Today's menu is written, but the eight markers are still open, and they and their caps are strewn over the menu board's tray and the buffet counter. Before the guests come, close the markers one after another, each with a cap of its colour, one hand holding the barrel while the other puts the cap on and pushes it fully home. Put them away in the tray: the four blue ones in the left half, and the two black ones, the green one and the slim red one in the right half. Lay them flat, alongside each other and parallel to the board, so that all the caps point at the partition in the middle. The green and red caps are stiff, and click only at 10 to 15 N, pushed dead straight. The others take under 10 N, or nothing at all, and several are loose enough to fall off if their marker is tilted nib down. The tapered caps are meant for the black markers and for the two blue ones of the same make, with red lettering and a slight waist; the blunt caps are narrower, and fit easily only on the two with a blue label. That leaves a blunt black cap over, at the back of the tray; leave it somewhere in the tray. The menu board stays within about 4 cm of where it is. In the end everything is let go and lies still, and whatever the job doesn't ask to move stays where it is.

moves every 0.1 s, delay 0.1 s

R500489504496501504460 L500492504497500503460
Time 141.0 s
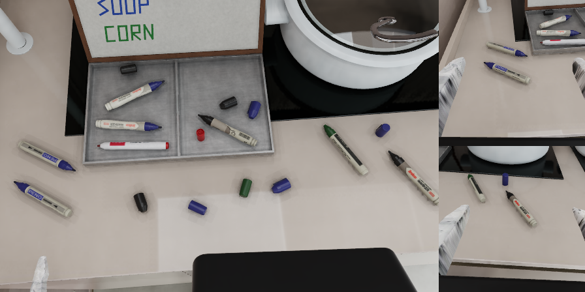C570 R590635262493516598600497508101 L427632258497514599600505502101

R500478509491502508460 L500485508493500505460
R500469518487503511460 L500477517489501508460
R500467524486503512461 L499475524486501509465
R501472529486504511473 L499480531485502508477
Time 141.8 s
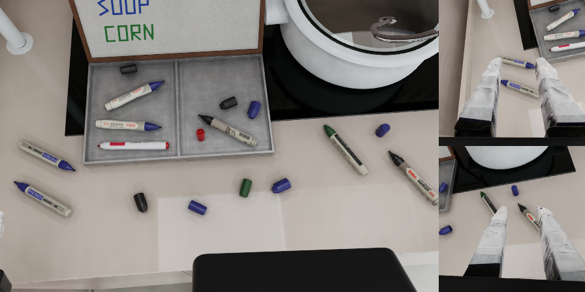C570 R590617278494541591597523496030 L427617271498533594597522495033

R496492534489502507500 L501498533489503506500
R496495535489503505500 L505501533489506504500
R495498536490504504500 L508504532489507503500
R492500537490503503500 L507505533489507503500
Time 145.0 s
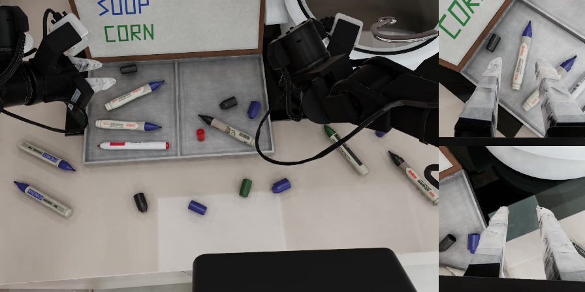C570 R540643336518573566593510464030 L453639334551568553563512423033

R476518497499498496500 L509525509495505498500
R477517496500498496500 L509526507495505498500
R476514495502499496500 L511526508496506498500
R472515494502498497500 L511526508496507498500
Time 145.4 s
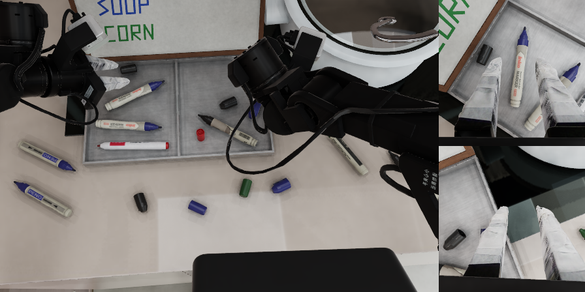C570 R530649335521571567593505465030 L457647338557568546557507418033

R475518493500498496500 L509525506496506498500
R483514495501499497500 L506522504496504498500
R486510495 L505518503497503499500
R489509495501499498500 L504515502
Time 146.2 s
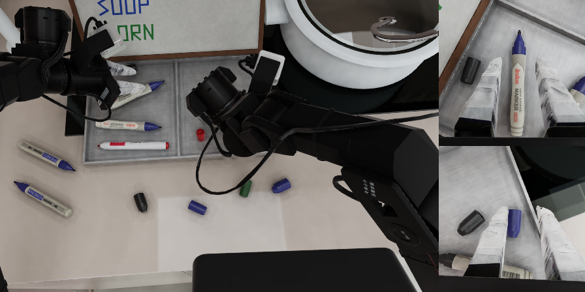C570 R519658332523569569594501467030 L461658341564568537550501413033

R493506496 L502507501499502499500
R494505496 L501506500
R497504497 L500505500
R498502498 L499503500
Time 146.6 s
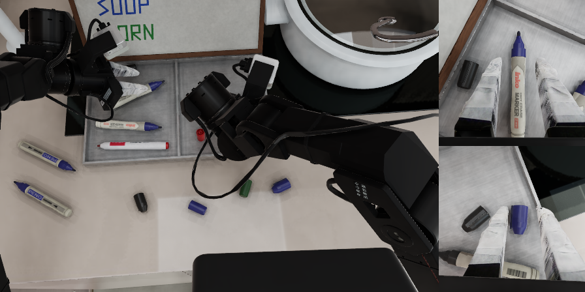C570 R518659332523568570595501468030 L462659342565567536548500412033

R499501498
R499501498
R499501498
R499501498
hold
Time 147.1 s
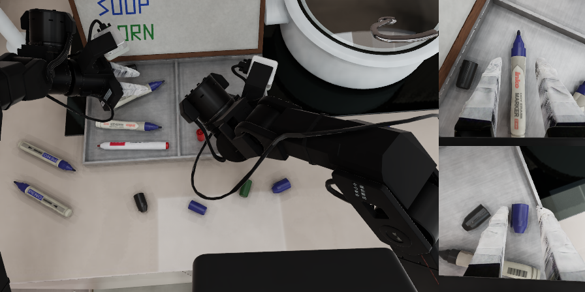C570 R517659331523568570595501468030 L462660342565567535548500412033

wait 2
R500509498500502499500 L500509499
R499518496500503499500 L501517498
R498523497 L501522497
R499521498 L500522497
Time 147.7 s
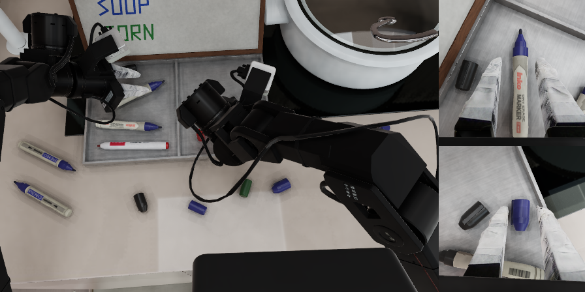C570 R517663331525568569594501465030 L462663342565567536548501412033

R501515500 L500518498
R502512500 L500515498
R501507500 L500509499
R501503500 L500505499
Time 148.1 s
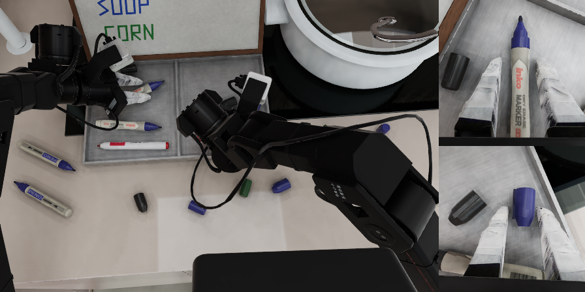C570 R516669330525568569594501465030 L462668341565567536548500412033

R501500501500501500470 L500502499500500500467
R501500501500501500470 L500501499500500500467
R501500501500500500482 L500501499500500500481
R501500501500500500482 L500501499499500500484
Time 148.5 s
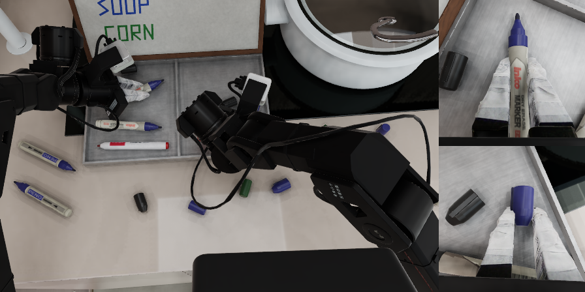C570 R517669330526567569594500465019 L462669341565567536548500412016

R501500501500500500482 L500500499499500500484
L500500500500500500484
R500486500 L500491500
R500473500 L500482500
R496464495500496504490 L501469498500502500490
R492458491500492509490 L502458498502504500490
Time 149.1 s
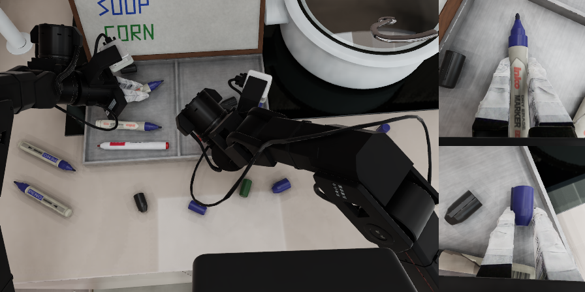C570 R517666329526568568594498466019 L462667340565568533547498412016

R490471483499487512490 L504465491503509500490
R489487479499485513490 L506478484503513500490
R492499475498484512490 L506490480501515499490
R491501474498484512490 L507495479500515499490
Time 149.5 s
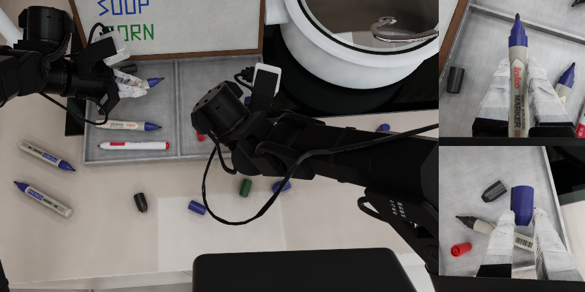C570 R512656322498572569598516486019 L464657334570567523531500405016

R491498475498484512490 L507496480500515500490
R490494477498484513490 L508496478499515500490
R490493477498484513490 L510495478499515500490
R491494478498485512490 L510495478500516500490
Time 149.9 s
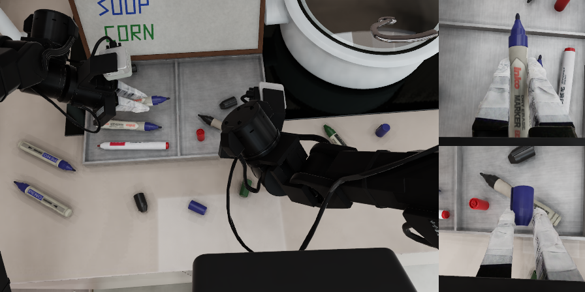C570 R508656314473573563595531505019 L467655327573567510513500401016

R491494478499485512490 L510495478500516500490
R490494478499485512490 L510495478499515500490
R491495478498485512490 L510496478499516500490
R492495479498485512490 L510496478499516500490
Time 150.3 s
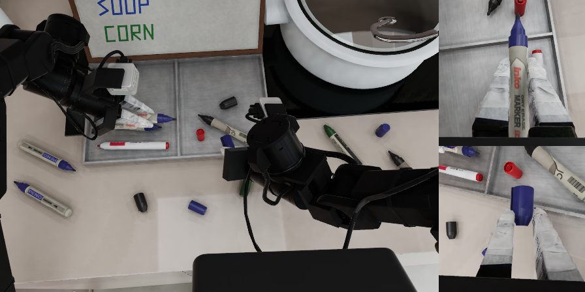C570 R503654304447568551585547525019 L470654318573568493490501401016

R492496480498485513490 L510498478499516500490
R492497479498485513490 L509499478499516500490
R493499480499486511490 L509501478499515500490
R495500483499488510490 L508502481499513501490
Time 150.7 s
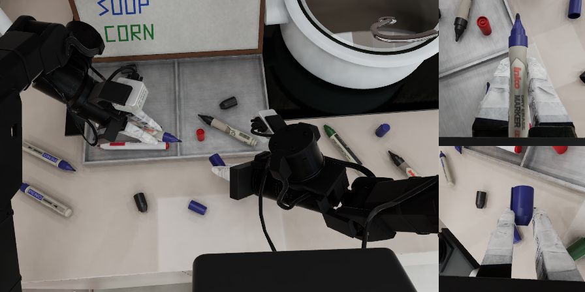C570 R498653295426558535567562540019 L473652309571567477468501405016

R496500488499491508490 L506502485499510501490
R496502495499494504490 L507500490500507500490
R494503498499496502490 L508500492500504500490
R493502500500498502490 L508500493
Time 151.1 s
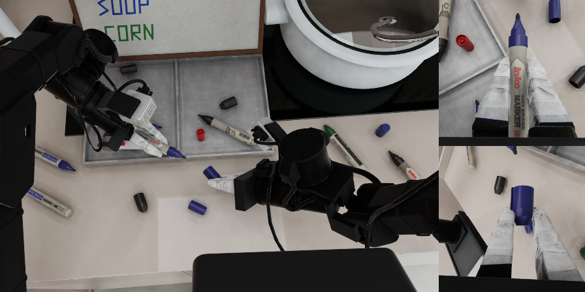C570 R496653290417551523556569547019 L476653304567567468457500410016

R492499501500498503490 L507500493500502501490
R492498501500497503490 L507499494501503500490
R492499501500498502490 L507498495
R493499501500498502490 L506498495
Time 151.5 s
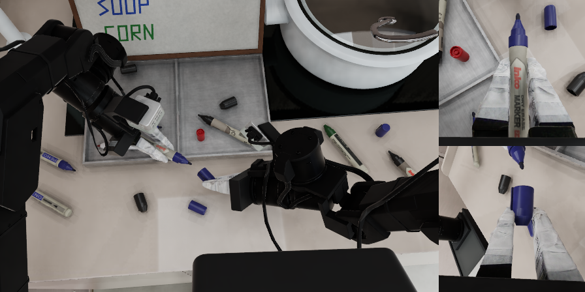C570 R494653290415549521552570548019 L479653302566567466454500411016

R495499501 L504498496
R498499501 L502498498
L501498500
hold
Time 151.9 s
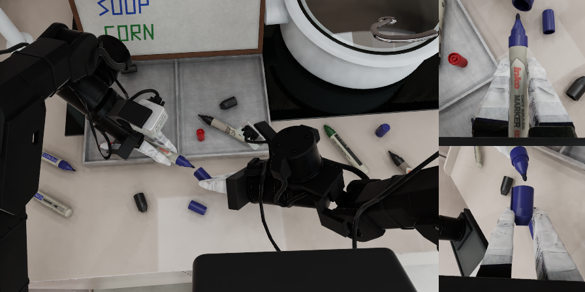C570 R493653290415548520551571548019 L479653301566567466454500411016

hold
R499501502
R498502503501499501490
R497502504
R497501505
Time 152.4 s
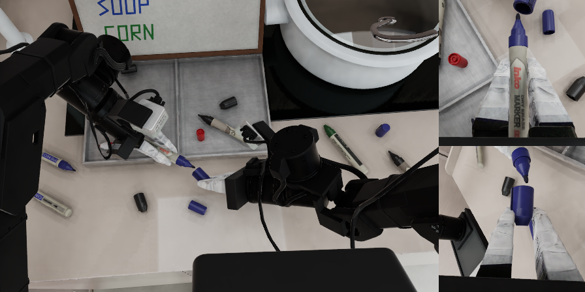C570 R492653291414547519550571549019 L480653301566567466454500411016

R496499505
R495499504
R493501500
R492502497
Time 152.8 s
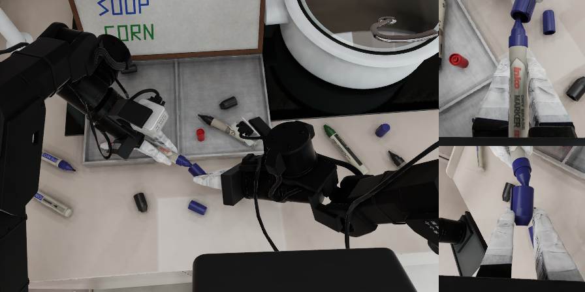C570 R490653292414546520550571550019 L480653301566567466454500411016

R491501497
R491500498
R495499504
R498497510
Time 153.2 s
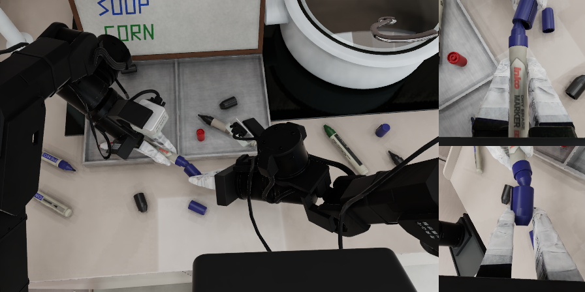C570 R489654292414548520551571549019 L479653301565568466454500411016

R502497516 L502499499
R505496520 L502499499
R504496520502500501490 L502499497
R503496520502501500490 L501499496
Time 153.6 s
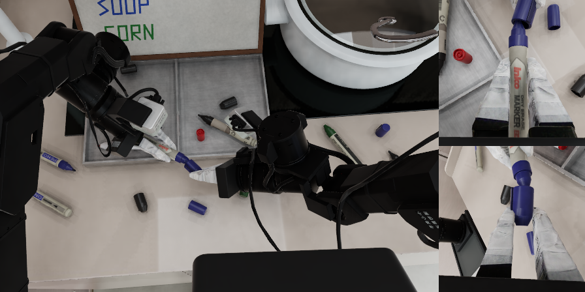C570 R489653295413548515548572550019 L479653302566568468454502411016

R502498515501497500490 L500501496
R501498514502494500490 L500500496
R499498511502491500490 L500500497
R497498509502490500490 L500500497
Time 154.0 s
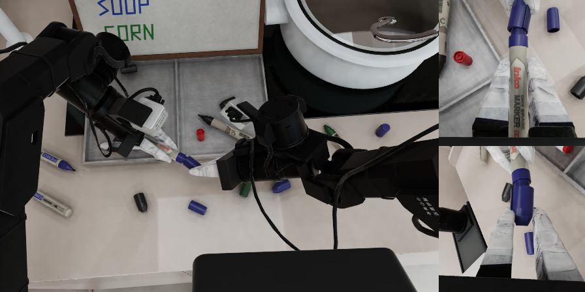C570 R488653295412548505542572555019 L480653302566567467454502411016

R497498507502489500490
R497499504502489500490
R497498504502494501490 L500500502
R497498503 L502499502500501499490
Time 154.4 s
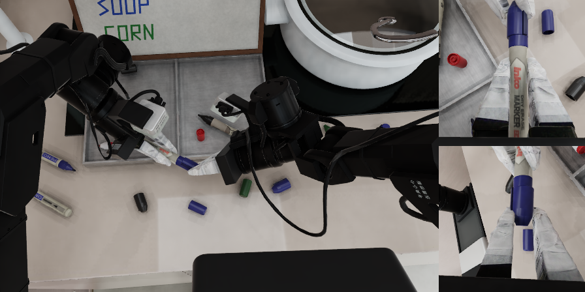C570 R488653295413548491533571562019 L480653300565567466454500411016

R498497502503501501490 L503499501
R497496504503501502490 L505498499
R497495506504501502490 L506498497499501498490
R496493507504501502490 L507497497499501497490
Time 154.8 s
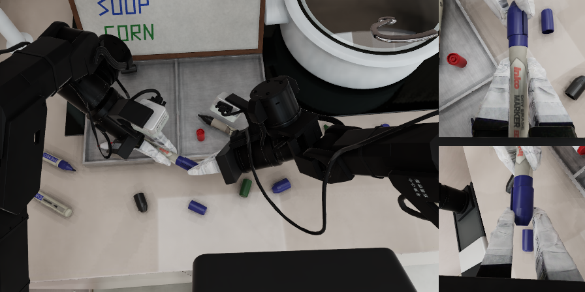C570 R488653295412547491532571562019 L479653301565568465453499412016

R496492507504501502490 L508496496499501497490
R496493507504501502490 L508496496499501497490
R496493507504501502490 L508496496499501497490
R496493507504501502490 L508497496499501497490
R496493507504501502490 L508497496499501497490
R496493507504502502490 L508496496499501497490
R496492507504502502490 L508496497
R496492507505501502490 L508496497
R496493507504501502490 L508496496
R496493507504501502490 L508497496
R496493507504502502490 L508497496
R496493507504502502490 L508497496
R496493507504501502490 L508497496
R496492507504501502490 L508496496
R498496504502501501490 L504498499500501499490
R500499502501501500490 L500500502501500500490
R499499502501501500514
R499499502501501500513
R500499502501501500511
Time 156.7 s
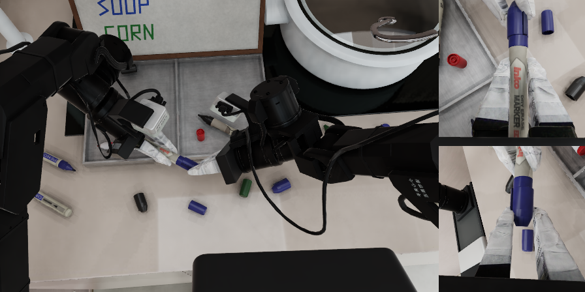C570 R488653296412547491532571563025 L480653300565567465453499412016

L498501504
L497501504
L498501503
L499501502
R510494501 L498501501
R520489502 L497501502
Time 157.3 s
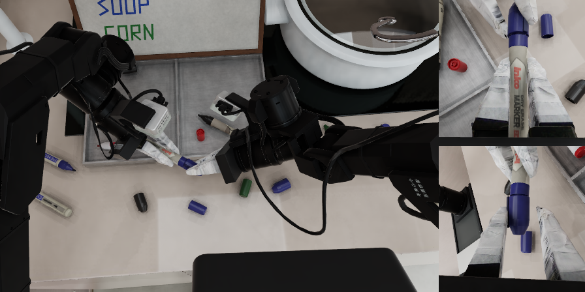C570 R488653296412547492532571563031 L481653300566567464453499412016

R530485502502497497505 L489500513500495500490
R534485502504494495505 L482500524500491500490
R525491500504492493500 L478504532500486500490
R515496501505491492500 L479507535500484500490
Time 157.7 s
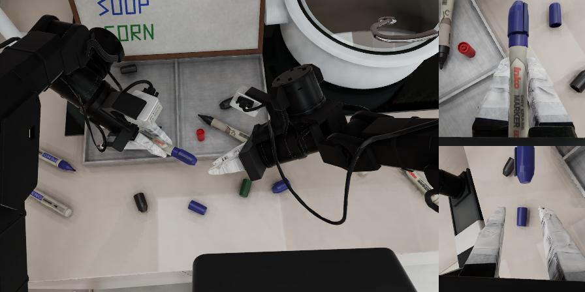C570 R498650296416552488531566568035 L476652305568567470459500409016

R508500500504492492500 L483507530500487500490
R506501500504493492500 L483508530500487500490
R507504499505492491500 L483510533500485500490
R506504499504492493500 L483510530500486500490
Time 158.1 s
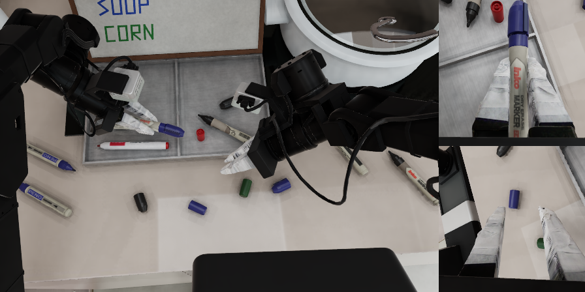C570 R502649296424562483530557577035 L470654317572568483477500403016

R506503499504491492500 L482508530500487500490
R508505499505490490500 L481506533500485500490
R505503499504492493500 L485505527501488500490
R506502498504491492500 L488513520500492500490
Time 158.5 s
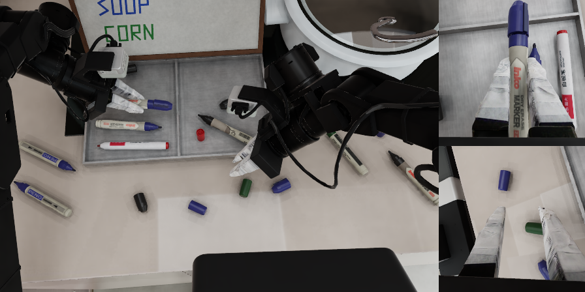C570 R505651296434572480526547584035 L463657328573568497496500400016

R510504497506489489500 L491519518499492500490
R510504497506488489500 L495526512499495500490
R509503497506488490500 L499526503
R505503498504492493500 L501519498
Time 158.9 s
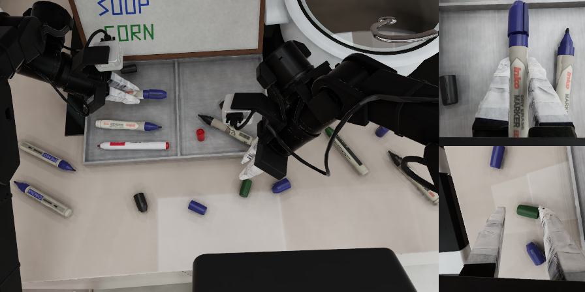C570 R510652295448583478519536591035 L461663334573568504504501400016

R506503497504492492500 L502514499
R510504497505489490500 L503513500
R506502497503492493500 L503509500
R501501499501497498500 L506505498
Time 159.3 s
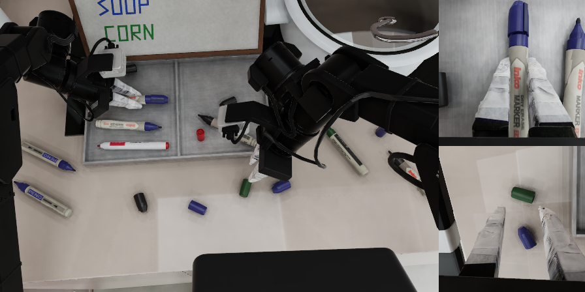C570 R513653294461589479511527596035 L461668335573568504505501400016

L509502499
L511501499
L510500499
L509500499
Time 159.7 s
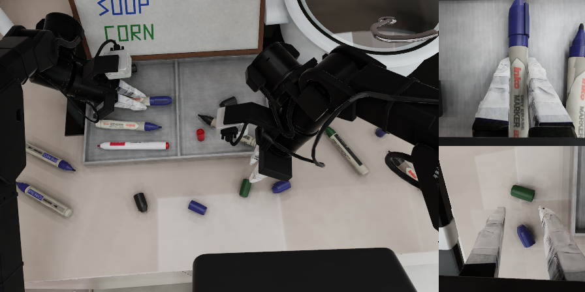C570 R513653294462590479510527596035 L463669335573568503505500400016

L509500499
L509500499
L507500499501500500514
L505500499501500499508
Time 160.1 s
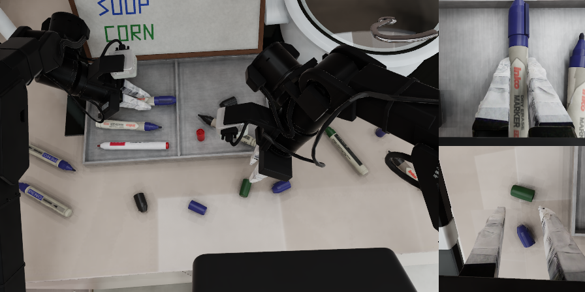C570 R513653294462590479509527596035 L465669335573568504506500400017

L505499498500501499505
L503499499
L502500499
L502500499
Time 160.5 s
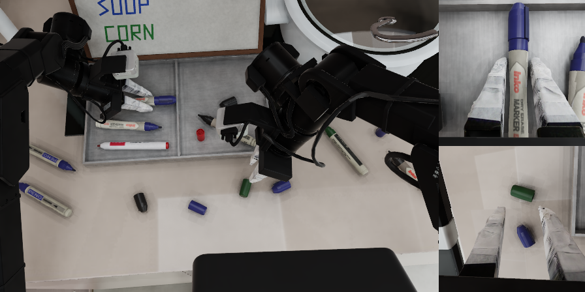C570 R513653294462590479509527596035 L466669335573568504505500400023

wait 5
R504501499503495495500 L500495500
R509503498506489490500 L500490500
R510503497507487488500 L500483501
R510503497507487488500 L500479501
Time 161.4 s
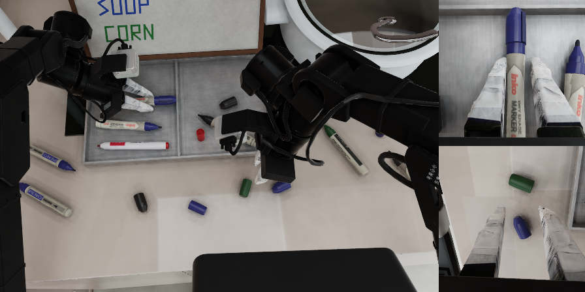C570 R516655294472594481502520598035 L466667334573568503505499400023

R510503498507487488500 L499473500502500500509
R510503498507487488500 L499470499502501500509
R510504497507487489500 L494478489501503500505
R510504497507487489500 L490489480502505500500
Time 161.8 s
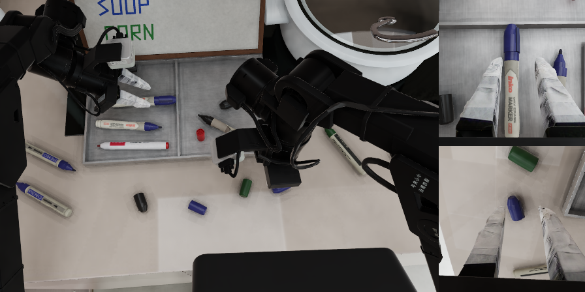C570 R521656294494599490484509598035 L466657333574568502502501400032

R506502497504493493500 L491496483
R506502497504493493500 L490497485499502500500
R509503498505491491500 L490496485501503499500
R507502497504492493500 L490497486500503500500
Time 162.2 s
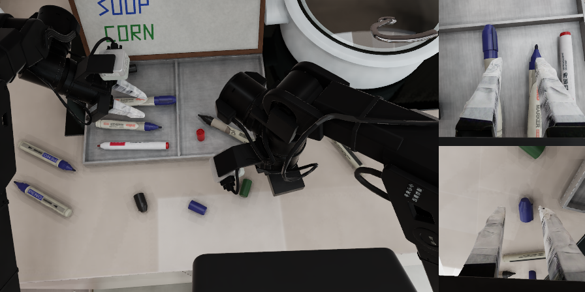C570 R523657293504600497474504596035 L464657326574567498496500400032

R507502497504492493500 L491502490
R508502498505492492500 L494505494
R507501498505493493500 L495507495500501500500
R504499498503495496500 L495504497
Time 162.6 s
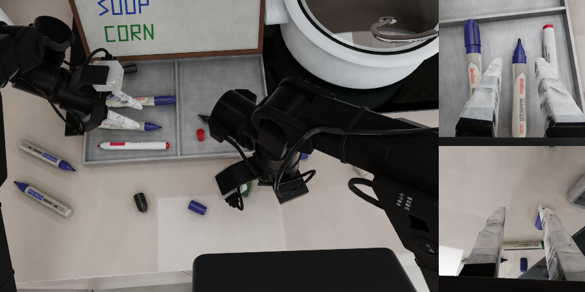C570 R526659293516599504463502593035 L463658322574567495494500400032

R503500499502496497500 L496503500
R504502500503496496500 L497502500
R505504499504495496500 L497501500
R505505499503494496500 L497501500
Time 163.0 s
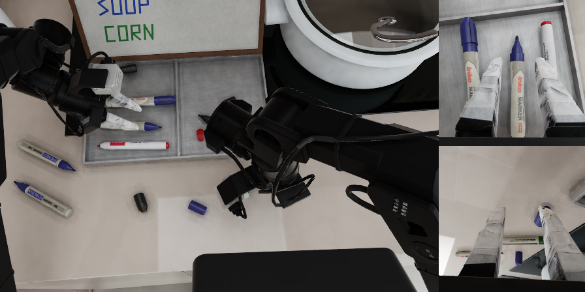C570 R528661292521597509457501590035 L462659321574567495493500400032

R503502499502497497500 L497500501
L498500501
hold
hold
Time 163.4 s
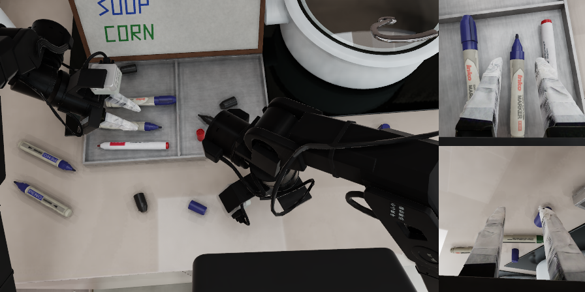C570 R529662292524596512453501589035 L462659322574567495493500400032

hold
R505495507501502500500
R509491514500505500500
R513491522500507501500
R514495524501508501500
R513500520500507500500
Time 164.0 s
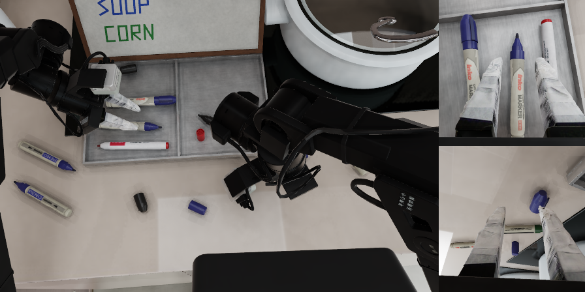C570 R532658297524596512459499591035 L462659322574567495493500400032

R511501516499505499500
R506500510499503500500
R505503507500503500500
R504505506
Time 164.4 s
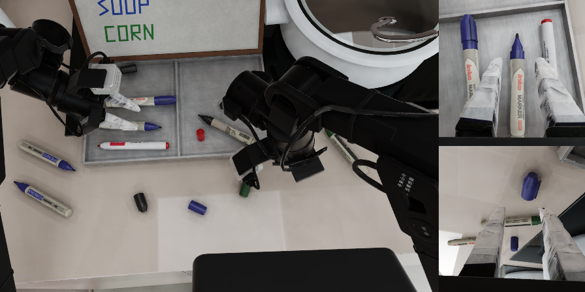C570 R535658303525596510465499594035 L462659322574567495493500400032

R505506507499502500500
R505507507499503500500
R505506507
R504505507500502500500
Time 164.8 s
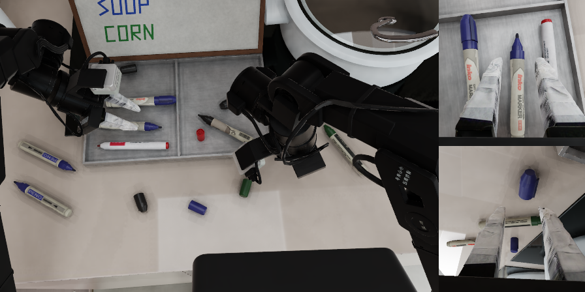C570 R537660305526596509467500594035 L462659322574567495493500400032

R504505507
R502504505
R501502502
hold
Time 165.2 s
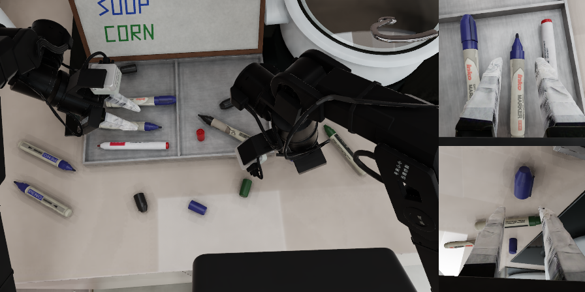C570 R537661306526596509468500595035 L462659322574567495493500400032

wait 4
R502510501 L499509500
R502520501500499500500 L498519500
R503523499 L498523499
R503520498 L499522498
